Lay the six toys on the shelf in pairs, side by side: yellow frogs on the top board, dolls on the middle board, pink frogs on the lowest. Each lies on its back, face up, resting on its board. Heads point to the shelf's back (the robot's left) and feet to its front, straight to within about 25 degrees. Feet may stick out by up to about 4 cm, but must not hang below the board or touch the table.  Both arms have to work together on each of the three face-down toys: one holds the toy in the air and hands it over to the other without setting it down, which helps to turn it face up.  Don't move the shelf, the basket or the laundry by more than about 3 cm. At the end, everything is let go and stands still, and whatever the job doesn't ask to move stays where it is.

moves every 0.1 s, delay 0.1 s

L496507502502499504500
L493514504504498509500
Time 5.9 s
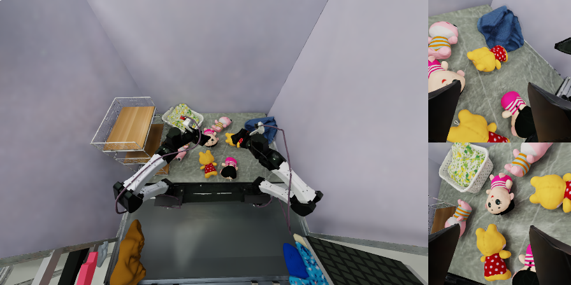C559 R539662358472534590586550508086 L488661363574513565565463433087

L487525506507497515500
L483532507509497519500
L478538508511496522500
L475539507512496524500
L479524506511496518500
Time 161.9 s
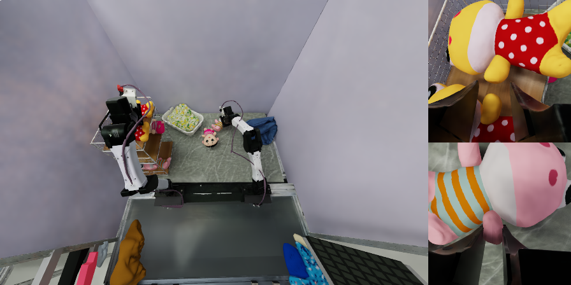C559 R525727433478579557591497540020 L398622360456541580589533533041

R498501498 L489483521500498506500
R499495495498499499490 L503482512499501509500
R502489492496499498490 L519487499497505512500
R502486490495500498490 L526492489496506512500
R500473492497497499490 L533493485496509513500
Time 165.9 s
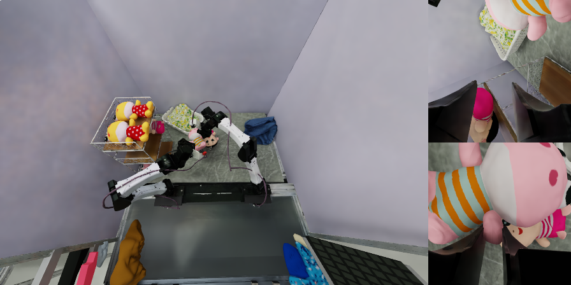C559 R480695380440580501495495600020 L455679357511546588489588455046

R495482480499491505490 L506523497501507511500
R496482483499493505490 L505518498501505509500
R497483485499494504490 L505517498501505508500
R497483485499494504490 L505516497501504508500
R497483485499494504490 L504515497500503507500
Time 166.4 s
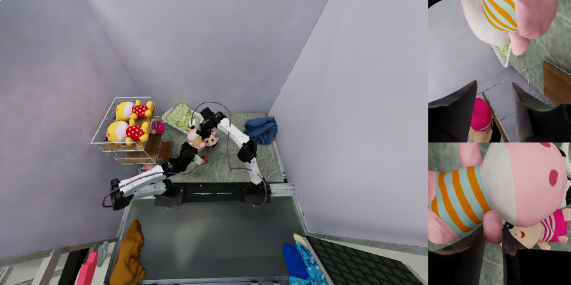C559 R479695378440580499492495600020 L458687356514547587477587457046

R497484485499494504490 L502513497500502506500
R497484485499494504490 L500512498500502506500
R497484486499494504490 L500514498499502507500
R497484486499494504490 L500514497499502507500
R497484486499494504490 L500511497499501506500
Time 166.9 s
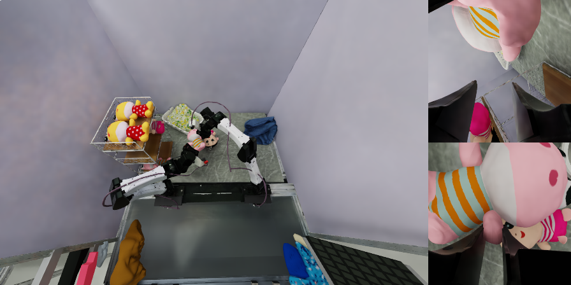C559 R479695378440580499492495600020 L458691355515547587473586458046

R497485486499494504490 L500509497499501505500
R498486485499494504490 L500507498499500505500
R498487487499495504490 L499507498499500505500
R499487488499496503490 L499507498499500505500
R499487489499496503490 L499507498499500505500
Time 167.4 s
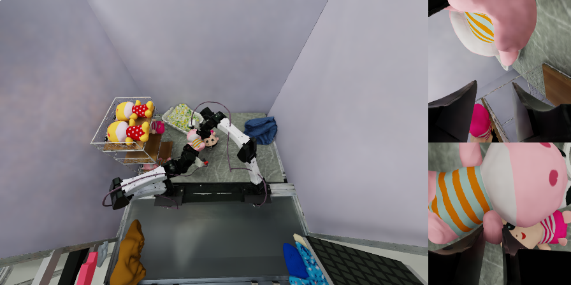C559 R479694377439579498490495599020 L459691355515548587472586458046

R499487489499496503490 L499507498499500505500
R499487490500496503490 L499507498499500505500
R499487490500496503490 L498506498499500504500
R499487490500496503490 L498505499499499504500
R499487490500497503490 L497503499
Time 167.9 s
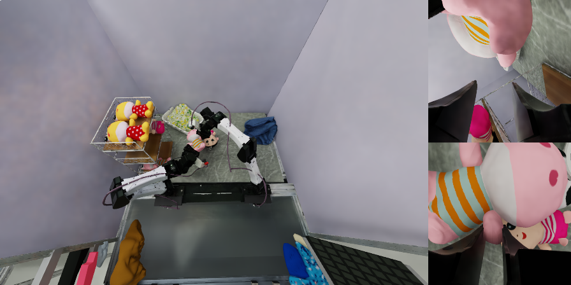C559 R479694377439579497490496599020 L459692355515548586469585458046

R499487490500497503490 L498502499
R499487490500497503490 L497501499
R499487491500497503490 L497501499
R499487491500497503490 L497501499
R499488491500497503490 L497501499
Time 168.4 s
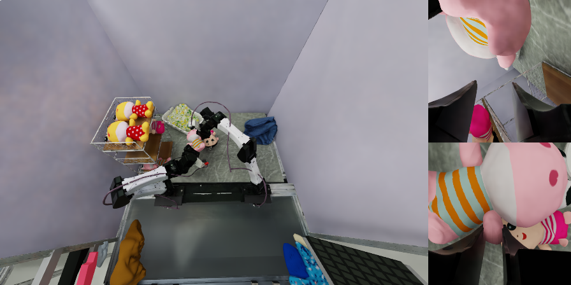C559 R479694377439579497489496599020 L459693355514548586469585458046

R500488492500497503490 L497501499
R500488492500497503490 L498501499
R500488492500497503490
R500488493500498503490
R500488493500498503490
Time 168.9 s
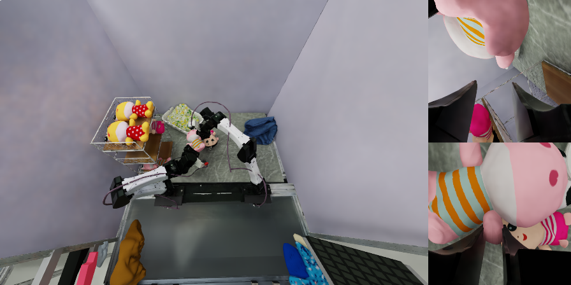C559 R478694376439579496489496599020 L459693355513549586468584457046

R501490493500498502490
R501493494
R501496495
R501497495
R500497495
R500499498 L504500505501501496500
R501501500500500500490 L507502509502502494500
L507505511503502493500
